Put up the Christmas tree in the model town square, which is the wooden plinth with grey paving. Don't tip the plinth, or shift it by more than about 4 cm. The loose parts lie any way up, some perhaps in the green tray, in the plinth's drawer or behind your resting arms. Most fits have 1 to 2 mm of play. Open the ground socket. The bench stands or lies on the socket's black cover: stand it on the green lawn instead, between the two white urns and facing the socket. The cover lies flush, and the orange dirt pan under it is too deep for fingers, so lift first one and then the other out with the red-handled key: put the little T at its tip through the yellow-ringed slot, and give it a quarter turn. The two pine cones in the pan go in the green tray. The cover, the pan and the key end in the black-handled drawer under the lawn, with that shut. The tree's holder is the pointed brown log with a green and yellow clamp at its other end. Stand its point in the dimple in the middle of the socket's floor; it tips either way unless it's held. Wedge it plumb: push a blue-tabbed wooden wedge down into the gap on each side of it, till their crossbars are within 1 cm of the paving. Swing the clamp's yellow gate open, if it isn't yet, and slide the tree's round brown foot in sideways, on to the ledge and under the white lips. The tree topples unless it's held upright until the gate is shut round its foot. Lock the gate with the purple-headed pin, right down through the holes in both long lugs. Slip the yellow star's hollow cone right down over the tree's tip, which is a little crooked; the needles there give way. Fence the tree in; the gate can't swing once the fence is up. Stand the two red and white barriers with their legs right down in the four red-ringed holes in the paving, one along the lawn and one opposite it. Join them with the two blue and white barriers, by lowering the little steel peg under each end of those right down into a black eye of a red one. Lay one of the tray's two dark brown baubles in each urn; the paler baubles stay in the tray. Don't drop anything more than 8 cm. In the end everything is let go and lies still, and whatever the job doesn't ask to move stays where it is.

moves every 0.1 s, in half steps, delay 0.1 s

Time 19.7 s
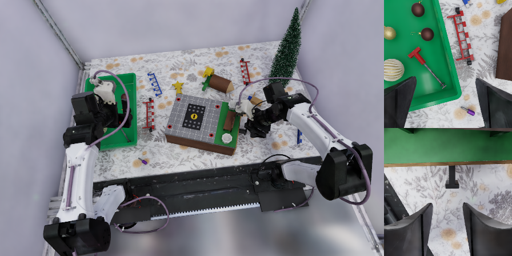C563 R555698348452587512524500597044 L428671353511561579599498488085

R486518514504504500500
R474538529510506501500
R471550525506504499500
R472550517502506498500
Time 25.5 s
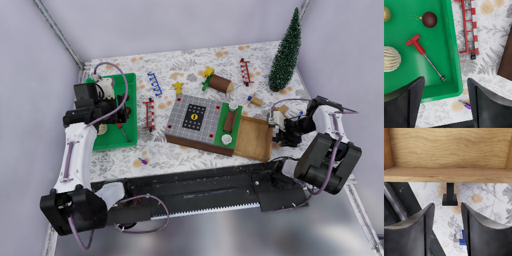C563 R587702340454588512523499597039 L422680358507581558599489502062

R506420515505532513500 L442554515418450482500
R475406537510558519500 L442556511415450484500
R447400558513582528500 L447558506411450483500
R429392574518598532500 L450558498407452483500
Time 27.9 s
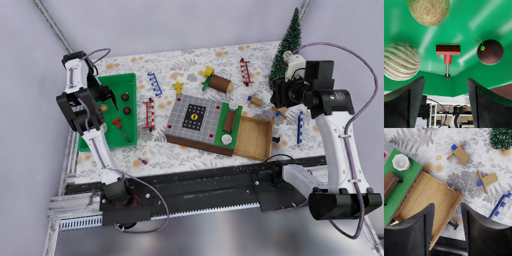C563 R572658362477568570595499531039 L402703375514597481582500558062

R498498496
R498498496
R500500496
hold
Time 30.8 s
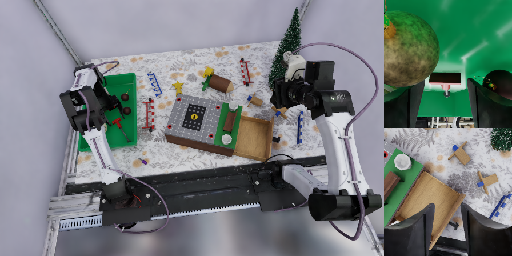C563 R572658362477567570595499532039 L405717372515596477583501556062

hold
hold
hold
hold
L498500502500500500460
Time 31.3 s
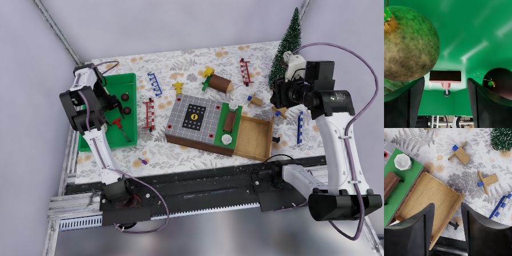C563 R572658362477567570595499532039 L405717372515596477583501556062

L498500502500500500460
L498500502500500500460
L498500500500500500460
L500502500500500500460
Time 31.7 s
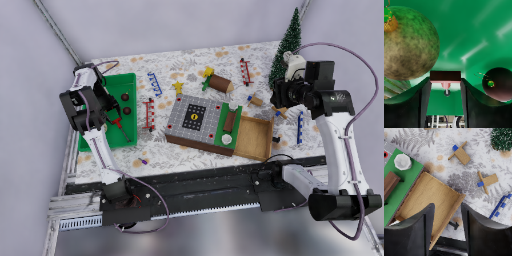C563 R572658362477567570595499532039 L405716372514596477583501556041

L500502500500500500460
L500486496498500500490
L503470492496500500490
L503440492
L503416492
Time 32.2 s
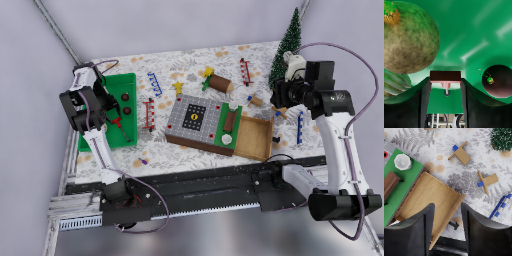C563 R572658362477567570595499532039 L405714372515596477583501556041

L532388504514516488490
L563368511531530475490
L597358517548548465490
L620354526561560457490
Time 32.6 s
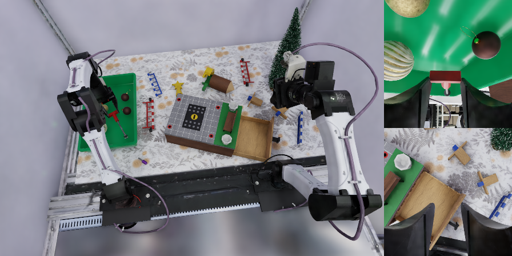C563 R572658362477567570595499532039 L409697374517598486588492547041

L628360521566566455490
L629368515568568454490
L625374503566568455490
L624376494566570455490
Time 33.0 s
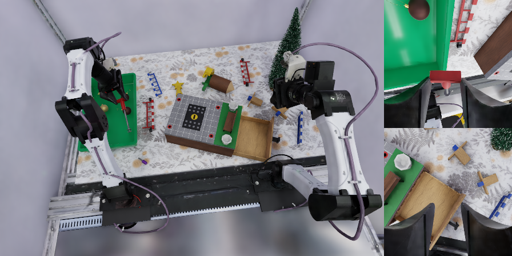C563 R572658362477567570595499532039 L427674376532594510594467510041

L623380484565572457490
L624384476565574457490
L624400474563576459490
L624414476561580459490
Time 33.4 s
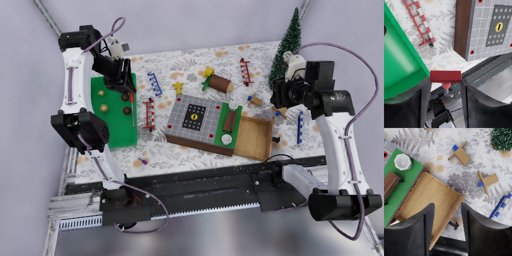C563 R572658362477567570595499532039 L443655370551583524585458467041

L624444487557584458490
L627468499554586456490
L632486512556590452490
L634492522562592449490
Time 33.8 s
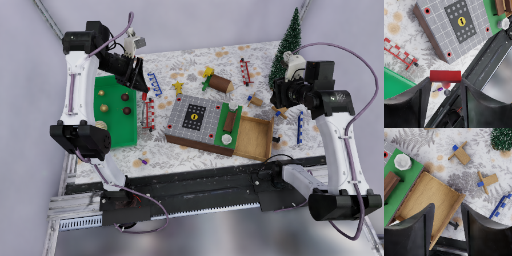C563 R572658362477567570595499532039 L459647365570569518558460429041

L638492522565590445490
L639496520561588443490
L637504514555582440490
L636510510549578439490
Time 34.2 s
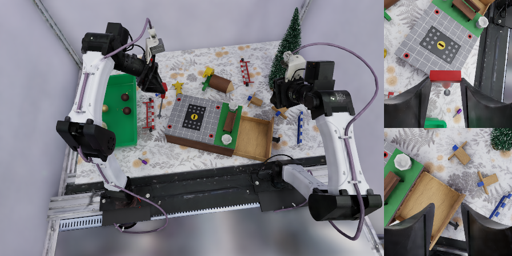C563 R572658362477567570595499532039 L477646364586552500515476404041

L620506506543564441490
L606504503537554444490
L582518508530540451490
L565536512523530458490
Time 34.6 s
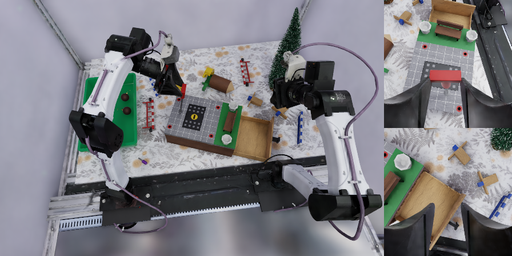C563 R572658362477567570595499532039 L491646362591537483484496401041

L545560513510518469490
L529572511501510478490
L521548509496506481490
L516516504498506482490
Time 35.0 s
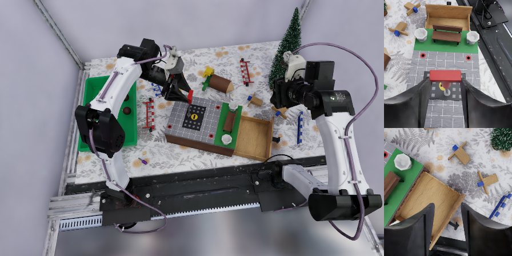C563 R572658362477567570595499532039 L494658362592533478478496402041

L518492504500506482490
L516494502500504484490
L514492502496504483490
L514494502496504483490
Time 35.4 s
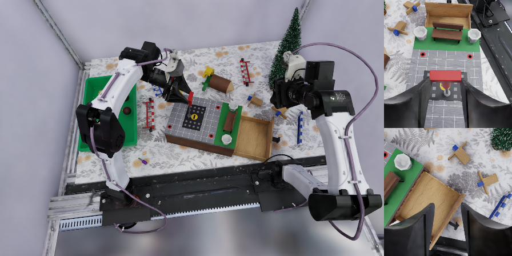C563 R572658362477567570595499532039 L494658362592533478477499403041

L514494502496504483490
L514492502496504483490
L514494502496504485490
L512498501495502487490
L510504503497502492490
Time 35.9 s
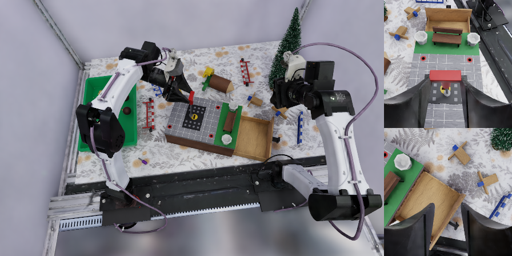C563 R572658362477567570595499532039 L495656362593528477476500403041

L506508503496500496490
L504506502
L502506500
L500504500
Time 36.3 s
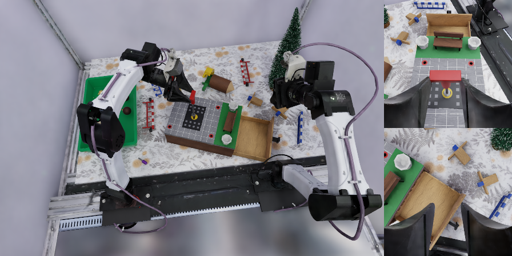C563 R572658362477567570595499532039 L496657363594525477476501403041

L498504498
L498504498
hold
hold
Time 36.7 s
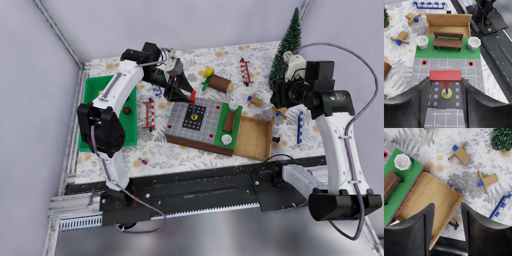C563 R572658362477567570595499532039 L496657362594525477476499403041

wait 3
L502498502
L504496502502502500490
L504496502
L504496502
L502492504
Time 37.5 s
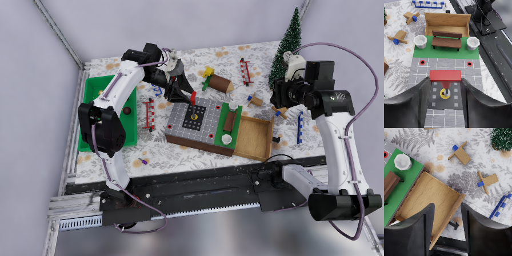C563 R572658362477567570595499532039 L496658362594525476476497403041

L500488504
L500488504
L500488504
L500490504
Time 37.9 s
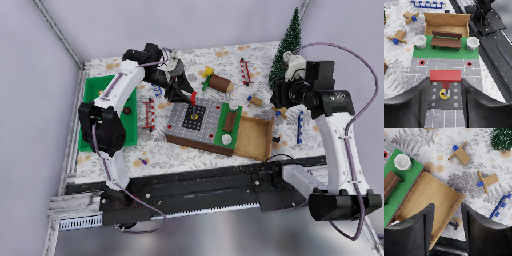C563 R572658362477567570595499532039 L496657362594525476476498403041

L500496502
hold
hold
hold
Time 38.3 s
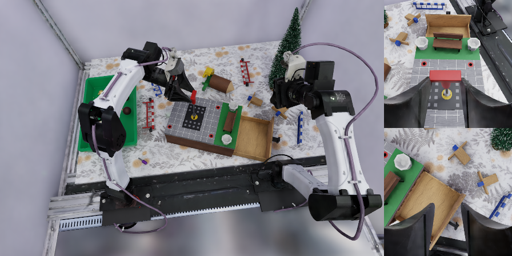C563 R572658362477567570595499532039 L496656362594525476475499403041

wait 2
L497504506
L495508509498498502490
L499512510500500500490
L505514509506500501490
L504514500510502499490
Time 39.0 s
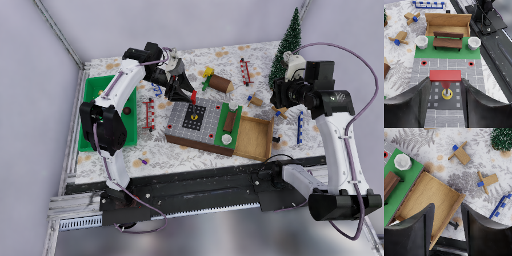C563 R572658362477567570595499532039 L497658363594525475475499403041

L501516494512500499490
L497516490506500501490
L496514485502500504490
L495514491
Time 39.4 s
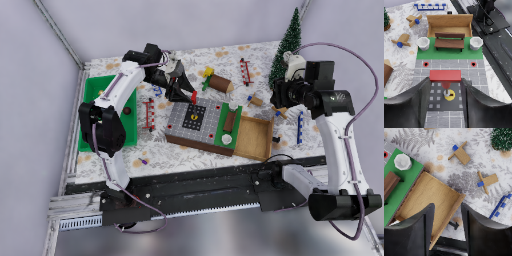C563 R572658362477567570595499532039 L497658363594524476475503403041

L495514491497500506490
L497514492
L497514494
L497514494
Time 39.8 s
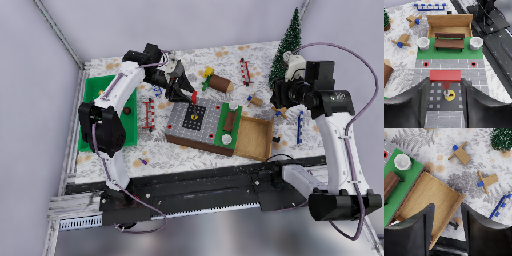C563 R572658362477567570595499532039 L497658363594524476475503403041

L497514494
L497514494
L497512494
L497512494
L496512496497498506490
L498512498497498506490
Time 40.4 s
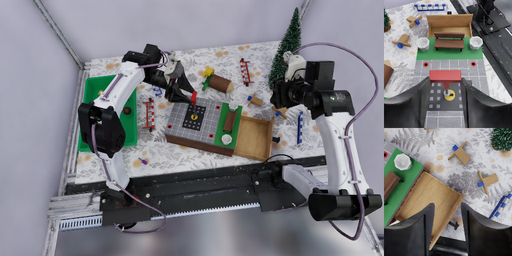C563 R572658362477567570595499532039 L497658362594523476474504403041

L498512498497498506490
L498512500495498505490
L498512500495498505490
L498512500495498505490
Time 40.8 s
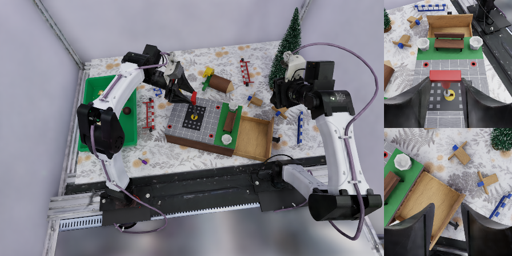C563 R572658362477567570595499532039 L497658362594523476475505403041

L498512500495500505490
L498512500495500505490
L498510500495500505490
L498510500495500505490
L498510500495500505490
L498510500495500505490
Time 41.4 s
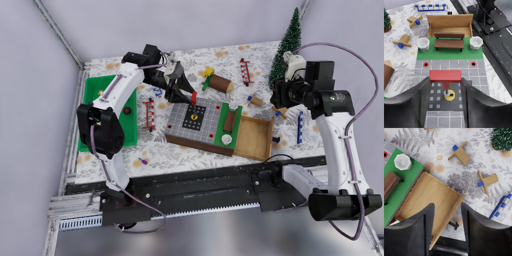C563 R572658362477567570595499532039 L497658362594524476475505403041

L498510500495500505490
L498510500495498505490
L498510500496498504490
L498510500
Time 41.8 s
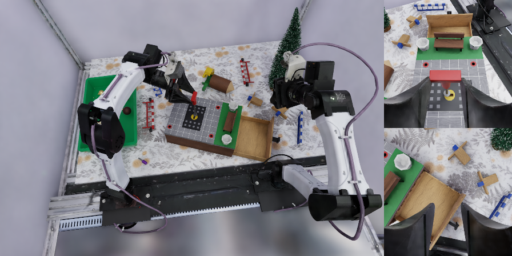C563 R572658362477567570595499532039 L497658362594524476474505404041

L498508500
L494498501494498503490
L490486503494498501490
L490486503
L492486503
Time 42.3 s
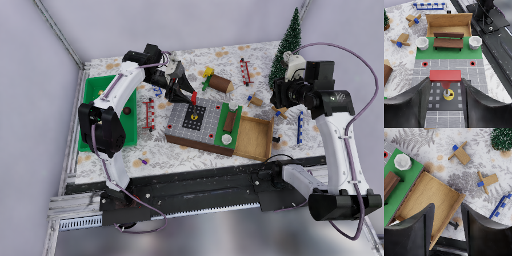C563 R572658362477567570595499532039 L497658362594525475474502403041

L494486499
L500470502505500493490
L498468502507500491490
L498468504507500491490
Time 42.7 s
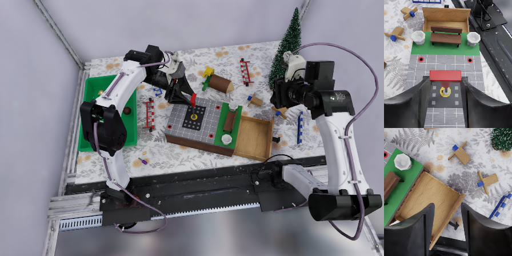C563 R572658362477567570595499532039 L496661362593528475475497403041

L500468504509500491490
L501470506511502489490
L503470506509502489490
L503472506509500489490
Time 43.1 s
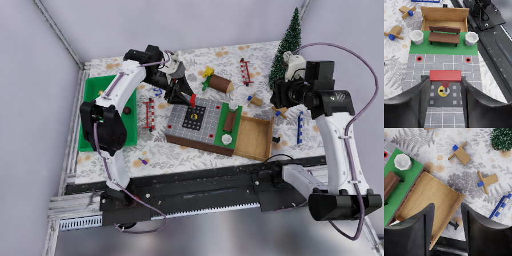C563 R572658362477567570595499532039 L496659361592528474474497403041

L503480506507500491490
L503486506507500491490
L504488504507500491490
L504488504505500491490
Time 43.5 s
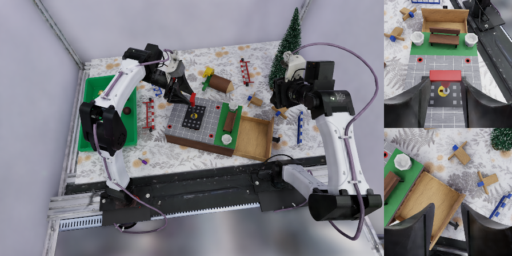C563 R572658362477567570595499532039 L496658361593528475474497403041

L504488504505500493490
L504488500503502494490
L502490496
L503492494
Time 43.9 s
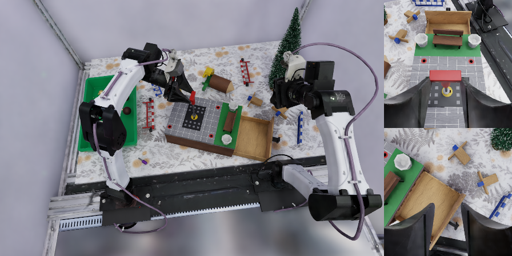C563 R572658362477567570595499532039 L496658363593526476475500403041

L503494494
L502496496
L502496496
L502498496
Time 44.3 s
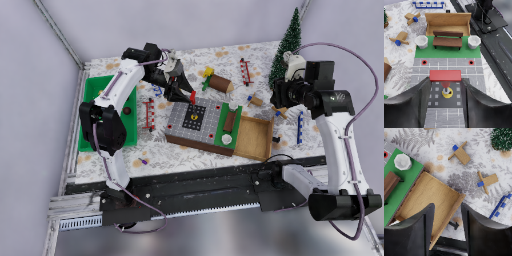C563 R572658362477567570595499532039 L496657363594525475474501403041

L502500498
hold
hold
hold
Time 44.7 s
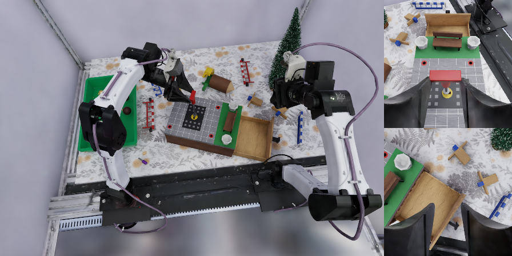C563 R572658362477567570595499532039 L496657362594525475474501403041

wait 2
L504504502501498506490
L506504503505498511490
L504502500503498510490
L502502496501498510490
L498502498501498508490
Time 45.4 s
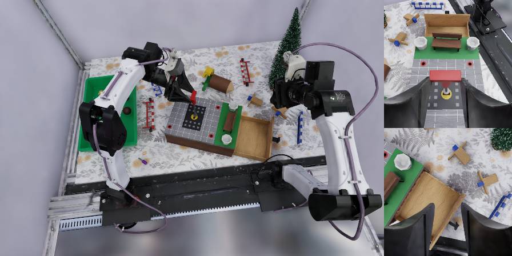C563 R572658362477567570595499532039 L497656362593525475474499403041

L496504500503498508490
L496504500505498509490
L496504500505498509490
L496504500505498509490
L496504500503498508490
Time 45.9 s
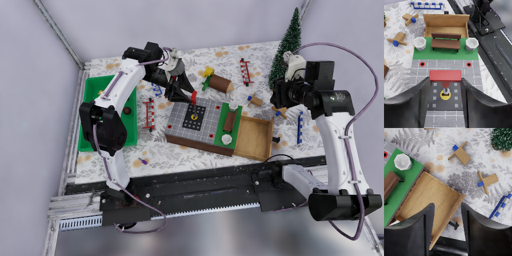C563 R572658362477567570595499532039 L497657362593526475474499403041

L496502500503498508490
L498500500503498506490
hold
hold
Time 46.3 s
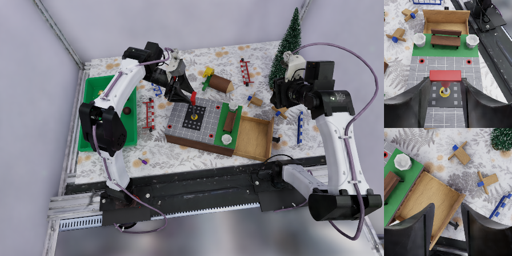C563 R572658362477567570595499532039 L496657362592529476475499403041

hold
hold
L500504502
L500504502
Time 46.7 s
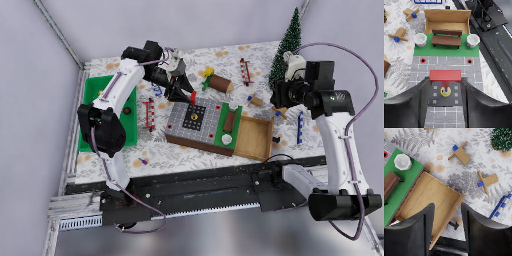C563 R572658362477567570595499532039 L496656362592530476475500403041

L502504502
L504504502
L504504502
L502504502
L502504502
L502504502
L502504502
L502504502
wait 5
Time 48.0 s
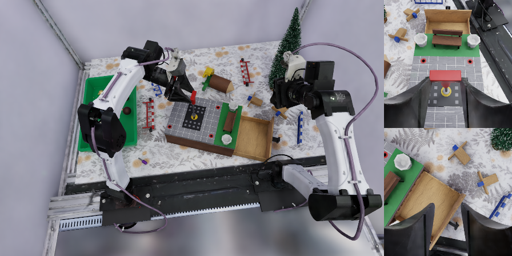C563 R572658362477567570595499532039 L496657362592530476475500403041

hold
hold
hold
hold
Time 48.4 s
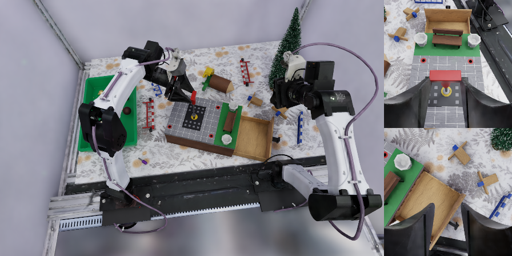C563 R572658362477567570595499532039 L496657362592530476475499403041

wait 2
L500504500
L502508502498500502490
L501512508500500500490
L498514514504500498490
L497514510506500497490
L494512503509500495490
L494512497506500497490
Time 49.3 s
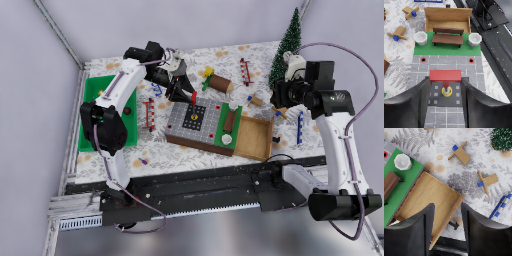C563 R572658362477567570595499532039 L497659363592530476475498403041

L493512495502500498490
L495500495
L493496495
L495496495
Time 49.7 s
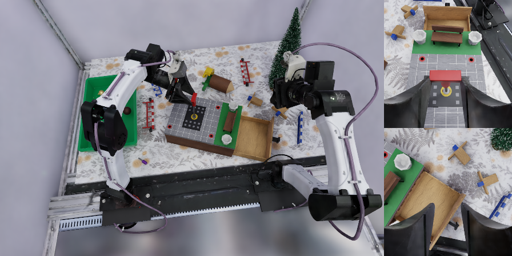C563 R572658362477567570595499532039 L497661363592530475475498403041

L495496495
L495496493
L495496495
L495496493
L495496495
L494496497
L496496500
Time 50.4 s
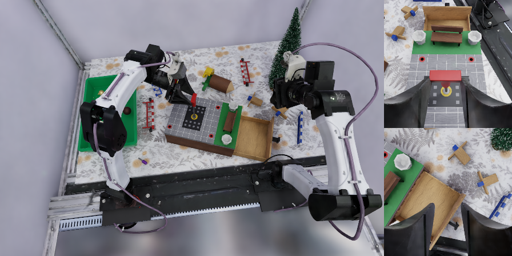C563 R572658362477567570595499532039 L497661362592530475474500403041

L496496500
L496496500
L498496500
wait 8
R478498501500490500500 L500500500500500500523
R456496501498482498500 L500500500500500500523
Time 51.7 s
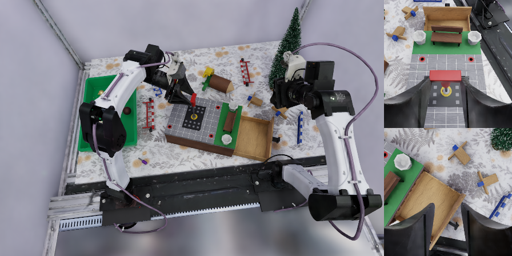C563 R571658362476567570595499532039 L496660362592529476474500403041

R413488504500462498523 L494488497498500502522
R382480506502448498523 L489478495496500502500
R360466508504438498517 L480450502
R348458508506434501500 L473430509
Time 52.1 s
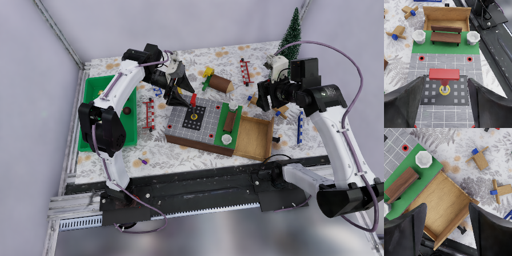C563 R556659362461571559584500554062 L494657362593529476476499403063

R342458504504430500500 L443450507497474508500
R341464497502428500500 L416494496486448516500
R340466491502426500500 L389530481475422523500
R341468485502424500500 L380514496489406529500
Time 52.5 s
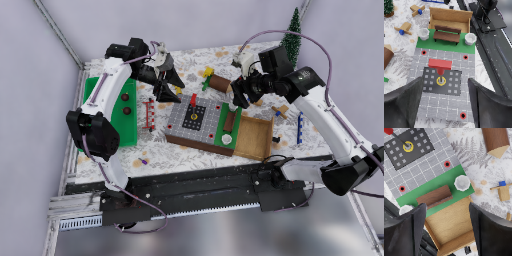C563 R531656363444572542560500580062 L483652357594532491494490401063

R351470484502430500500 L382506510496402530500
R363474484500434500500 L382522514491398529500
R394488492502454502500 L377536520485396528500
R420502499504472504500 L371544519481394528500
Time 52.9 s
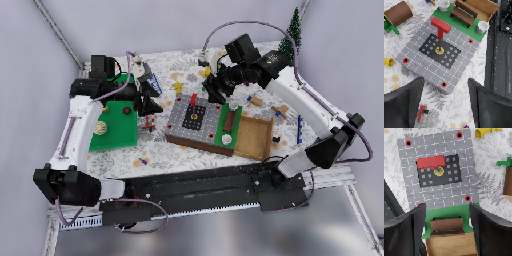C563 R508653364434572523532499595062 L466650351585543531539490408063

R461508491502484502500 L364544506476394529500
R479498489502488502500 L360548492472394529500
R489496491502492502500 L357546485474396529500
R491496489500492502500 L355548479475396527500
